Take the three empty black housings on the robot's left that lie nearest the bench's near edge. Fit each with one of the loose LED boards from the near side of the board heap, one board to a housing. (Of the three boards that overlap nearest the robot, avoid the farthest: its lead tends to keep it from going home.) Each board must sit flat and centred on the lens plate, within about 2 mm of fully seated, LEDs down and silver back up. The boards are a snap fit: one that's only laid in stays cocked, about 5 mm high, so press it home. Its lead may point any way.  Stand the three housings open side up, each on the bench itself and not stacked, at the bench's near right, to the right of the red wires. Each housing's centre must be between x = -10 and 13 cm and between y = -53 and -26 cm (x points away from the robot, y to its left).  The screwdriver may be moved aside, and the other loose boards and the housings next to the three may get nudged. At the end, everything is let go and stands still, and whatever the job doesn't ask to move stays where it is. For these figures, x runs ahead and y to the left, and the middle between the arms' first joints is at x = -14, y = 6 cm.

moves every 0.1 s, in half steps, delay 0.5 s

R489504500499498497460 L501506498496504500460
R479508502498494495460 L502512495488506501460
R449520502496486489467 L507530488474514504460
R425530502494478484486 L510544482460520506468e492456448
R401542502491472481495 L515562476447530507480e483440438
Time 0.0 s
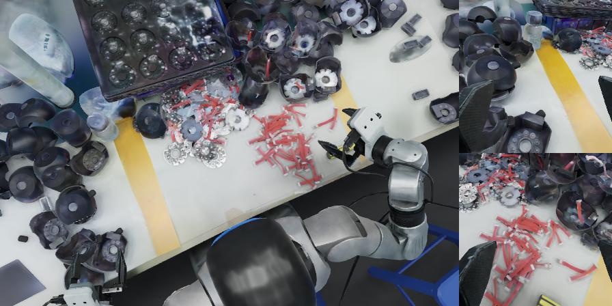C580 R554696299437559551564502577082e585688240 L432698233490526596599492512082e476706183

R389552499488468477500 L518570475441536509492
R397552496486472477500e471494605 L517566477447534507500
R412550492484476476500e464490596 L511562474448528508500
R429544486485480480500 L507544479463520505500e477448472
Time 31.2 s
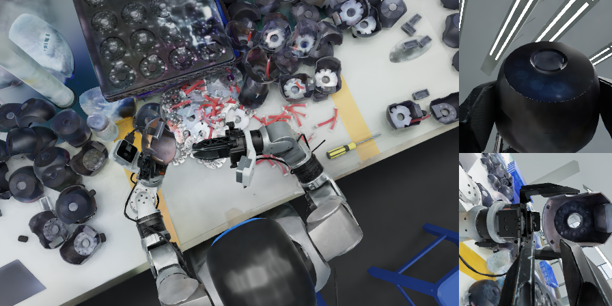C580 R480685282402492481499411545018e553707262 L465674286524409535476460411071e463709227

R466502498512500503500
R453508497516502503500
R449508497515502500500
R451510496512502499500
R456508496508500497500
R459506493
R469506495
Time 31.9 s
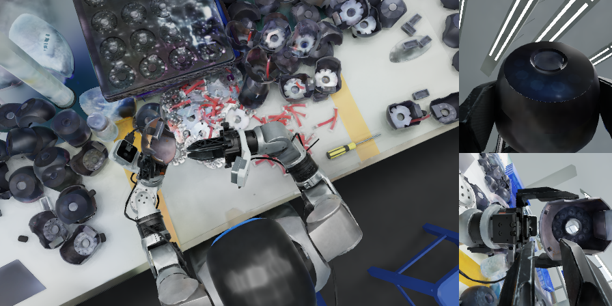C580 R476684282403489480501409541018e550707262 L465674286524409535476460411071e464709227

R476506496
R485506500501502498482
R491504500501502498482
R497504501501502498492
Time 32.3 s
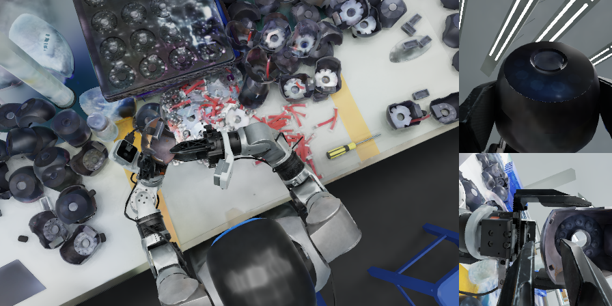C580 R468684281403490479502406535018e544707264 L465674286524409535476460411071e464709227

hold
hold
hold
hold
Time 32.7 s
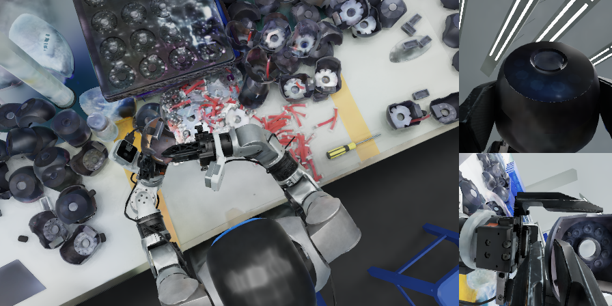C580 R465684280403491479501406535006e541707264 L464674286524409534477460411071e464709227

hold
hold
hold
L500500500499500502514
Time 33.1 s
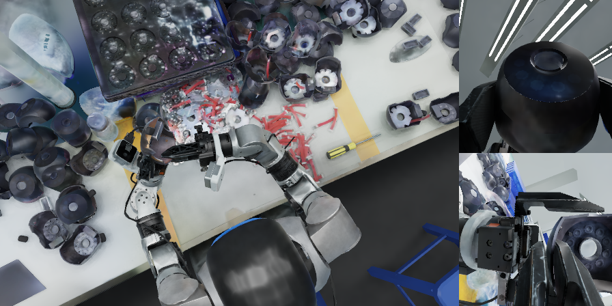C580 R464684280403491479501406535005e541707264 L464674286523409534477461411071e464709227

L500500500500500500512
L501500498500502500509
R502496496
R501498498
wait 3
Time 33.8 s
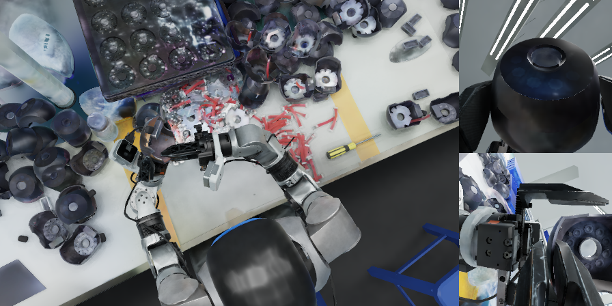C580 R464685281402492480501406535005e541707264 L465674287524410535476459412081e463709227

hold
hold
hold
L495510496
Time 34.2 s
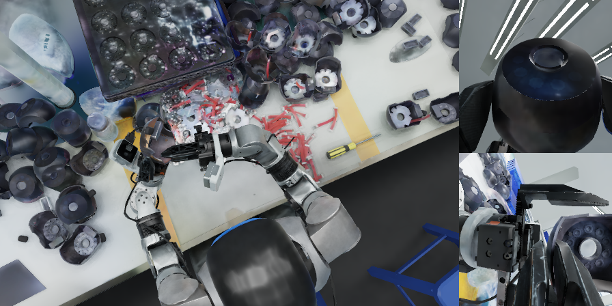C580 R464685280402492480501406534005e541707264 L465674287525409535476460412081e463709227

L492522492
L487550485
L485570478
L472572468483490510460
L465566461470484519460
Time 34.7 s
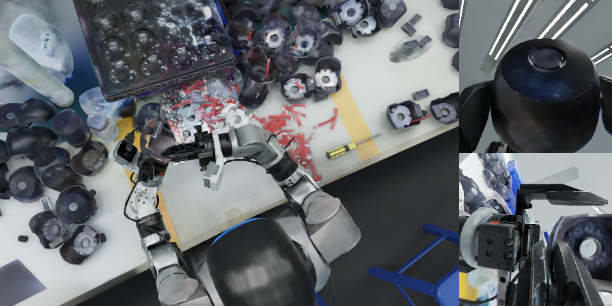C580 R464685280402492480501406535005e541707264 L464674286524409534476460411081e463709227

R502504496496498494496 L453550447454474530460
R502510495492496488496 L447532442445468537469
R507526488484494471496 L439522436438464541481
R511540481476490455496 L435516439438464543493
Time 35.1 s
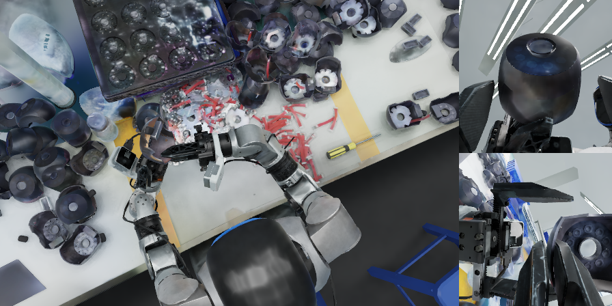C580 R464685280402492479501406535005e541707264 L462682283524409535476460412075e462708224

R516552474469488441496 L433518438438462543500
R519558471464488434496 L430518436438462543500e504450406
R520560469465492435496 L426518435438460543500e510448417
R519560467469496436496 L422520433437460544500
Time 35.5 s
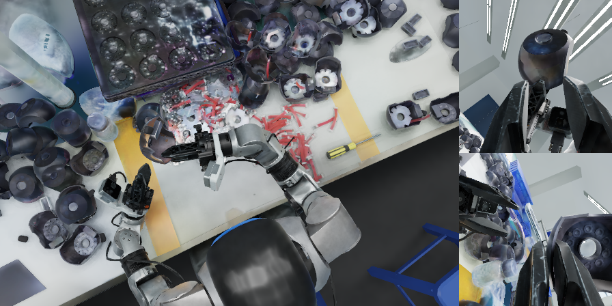C580 R464685280402495479496407537005e541707264 L454693273531431565498431428022e458708206

R519562467474502436496 L421522430435460548500
R519564471480508437496e505488524 L419520430435460548500
R520566474485514439496e505484528 L418520427435460548500
R521566472486516442496 L417520426433460547500e514458467
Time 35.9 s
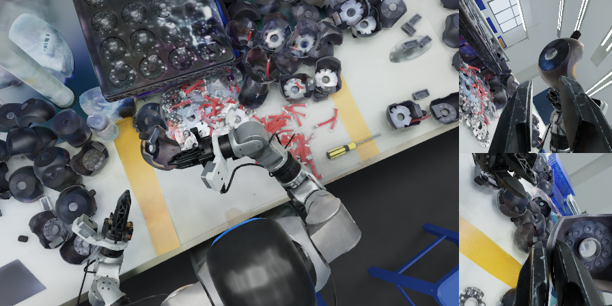C580 R467694276407523471465422551005e542706265 L443699262527472592529411464019e457699186

R517562470489520445496 L416520424433460547500e513468475
R519560476493522447496 L415522419431458548500
R519558476497524448496e474476530 L416528413429458547500
R519558476497524448496e468470534 L415524415428460549500
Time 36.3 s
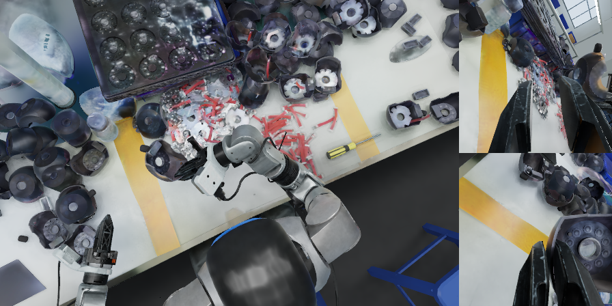C580 R470704271420550465441448562005e541705267 L432705249508517598555417510019e459689174

R522562475497524448496 L420522419432462545500
R521564472494524449496 L425518423438464543500
R515560485497520462496 L440512437453472532500
R511552496500516476496 L456508450467478525500
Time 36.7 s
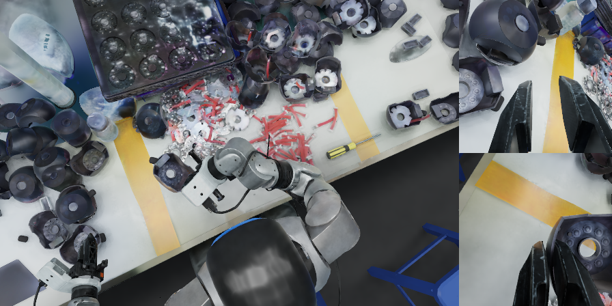C580 R473714265437571468434473570005e539703271 L421711238480552583566445551019e461683170

R505542504502510490496e504504495 L468498468482486516500
R499532508503508497496e510504498 L478494480492492509500
R499518502500504500515 L484492482495494507500
R497508503501504503515 L483492484498494505500
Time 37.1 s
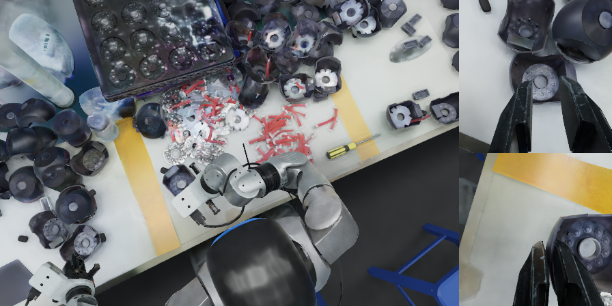C580 R477723260457586472436494576005e533699275 L410716227453570553563484576019e460680169

R498502504501502503512 L483490484498494505500
R498500504 L483490484498494505500
R498498504 L484492486498494505500
R498498504 L489496491
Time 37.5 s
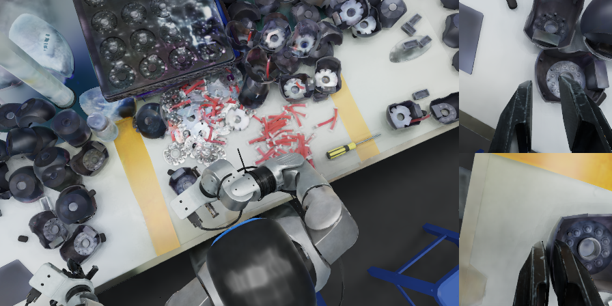C580 R478730259463589474439498579005e532699275 L408717224447572544560496580019e459679170

L493498495
R498498504
R498498505
R498498504
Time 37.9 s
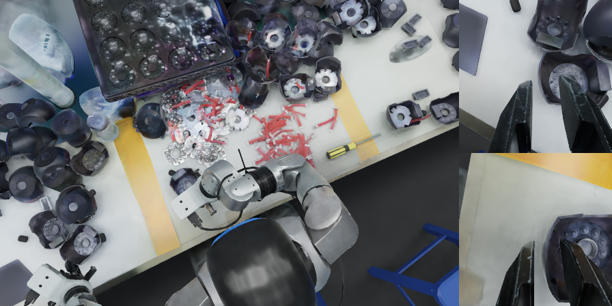C580 R478731259463589474439497580019e532699274 L407716223445572543559497581019e459679170

hold
hold
hold
R502488501497500503500
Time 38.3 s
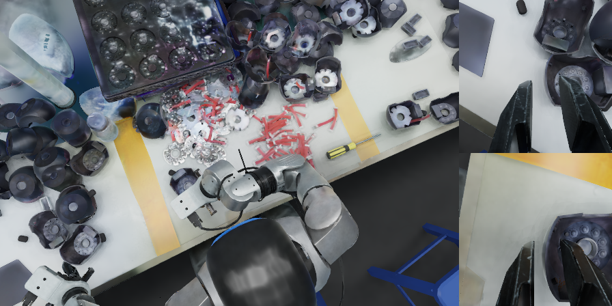C580 R478731259462589475440497580019e532700274 L406716222444571541557498582019e459679170

R502474501492500508500
R508450508486498516500
R513434510482496521500
R528448532490490509517
R536470548498486495517e537458549
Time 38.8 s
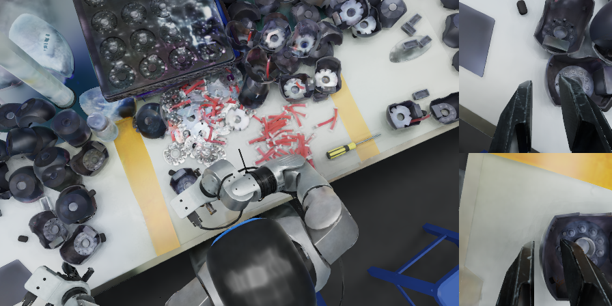C580 R478731260462589475440497580019e533700274 L405716222443571541557498582019e459679170

R555496583508482477510e547436562
R569508602511478470500
R576510614510482472500
R577508619509486475500
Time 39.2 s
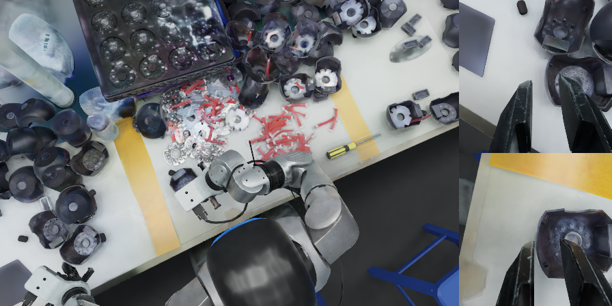C580 R479723262455584469440497580022e537698277 L405716222443571541557498582019e459679170

R576500625507498488500e557442519
R574496629505506498500e555444513
R568492615501514507500
R553492598497514512500
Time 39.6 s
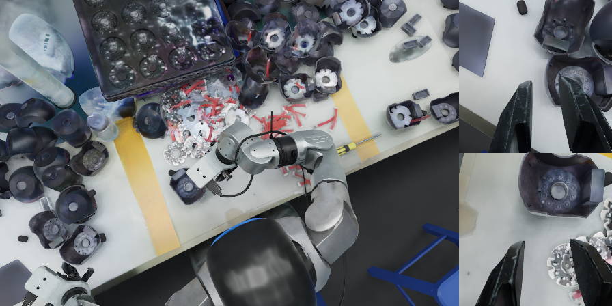C580 R490722278469590471433501574035e545689285 L405716222443571541557498582019e459679170

R537488575500512511500
R528490556499510508500
R513490530499506506500e504476506
R505488519500504504500e504478506
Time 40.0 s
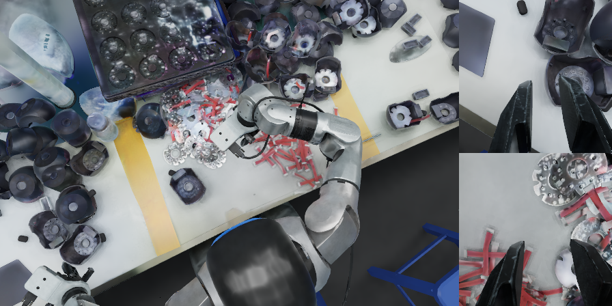C580 R503724297479595475432504573035e554680289 L405716222443571541557498582019e459679170

R500490509
R498494504
R495490507500504504500
R497490507500504504500
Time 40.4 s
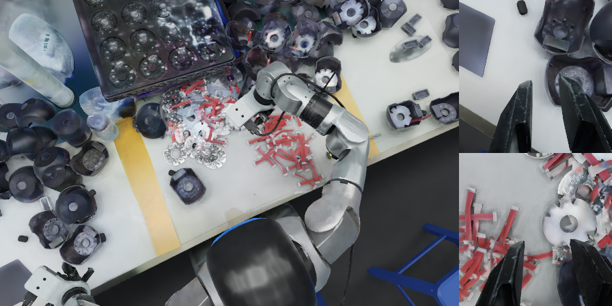C580 R511724309475594476436502576035e557678289 L405716222443571541557498582019e459679170

R498492505
R500494504
R500494504
R498496504
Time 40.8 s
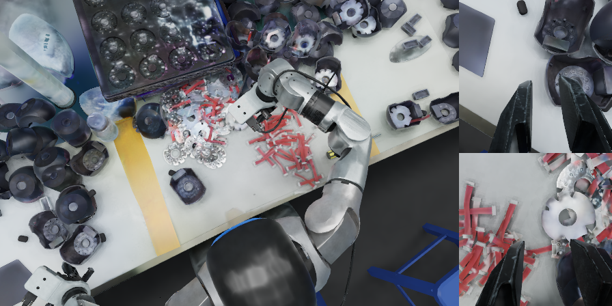C580 R512724311474594476436502577035e557676289 L405716222443571541557498582019e459679170

hold
hold
hold
hold
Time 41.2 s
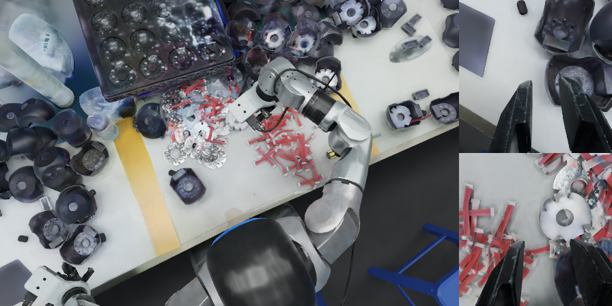C580 R512723311473593476437502577035e557675290 L405716222443571541557498582019e459679170

R493510495501506503500
R487520490502510505500
R480540485504514506500
R477554483504514506500
R482556486503508503500
R491552492
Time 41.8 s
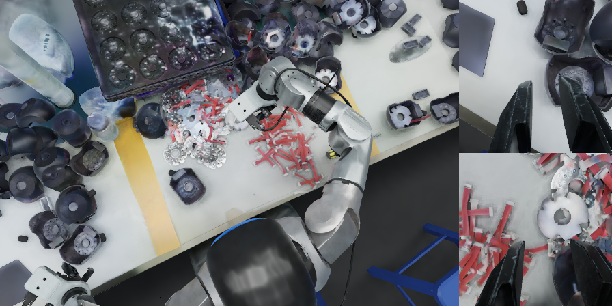C580 R511723312472593477438501578035e557676289 L405716222443571541557498582019e459679170

R497546497
R500542496
R502528496502500496476
R504516495502498496476
